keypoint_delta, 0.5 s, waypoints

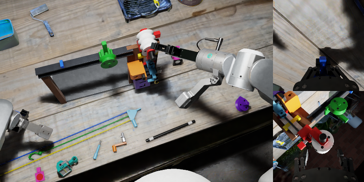R 78 642 403, -67 51 53, -68 -70 -19, 67. L -458 1004 285, -16 97 20, -38 13 -92, 14. Camera 1067, 0 92 39, 100 0 0

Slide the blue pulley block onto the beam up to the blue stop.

R501499501500504500496496498 L488452491551492555530486530
